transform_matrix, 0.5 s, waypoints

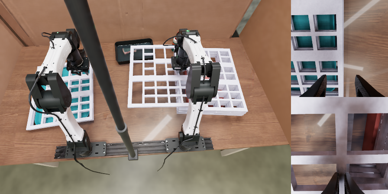R 374 -253 144, 3 -2 -100, -4 -100 2, 9. L 365 258 177, 5 2 -100, 8 -100 -2, 35. Camera -162 -45 873, 47 -2 -88, -5 -100 -1
right matrix: 0.999 -0.045 0.027 0.374 -0.044 -0.999 -0.024 -0.253 0.028 0.023 -0.999 0.144; gripper: 0.009
left matrix: 0.995 0.078 0.055 0.365 0.076 -0.997 0.024 0.258 0.057 -0.020 -0.998 0.177; gripper: 0.035

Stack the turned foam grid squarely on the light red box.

right matrix: 0.996 -0.061 0.058 0.355 -0.061 -0.998 -0.007 -0.436 0.058 0.004 -0.998 0.149; gripper: 0.000
left matrix: 0.995 0.080 0.063 0.351 0.080 -0.997 0.006 0.441 0.064 -0.001 -0.998 0.097; gripper: 0.034
